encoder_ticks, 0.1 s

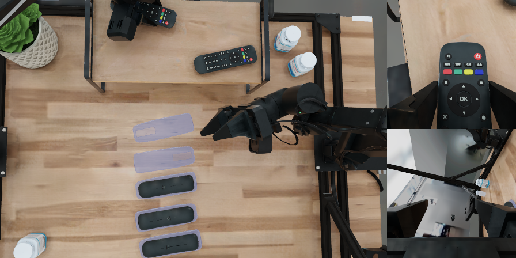R joints -26 91 22 77 -49 -95, 38 -88 224, -39 91 10, 15 18 -97, 78. L joints 47 128 122 -60 35 54, 307 29 178, -16 -63 -76, -97 26 -1, 43. Camera -1 3 851, 8 -9 -99, -1 -100 9
1751,3078,2301,2927,1489,968,78,2583,3510,3436,1366,2446,2666,43

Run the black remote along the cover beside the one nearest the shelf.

1751,3078,2301,2927,1489,968,79,2589,3508,3492,1307,2451,2673,0
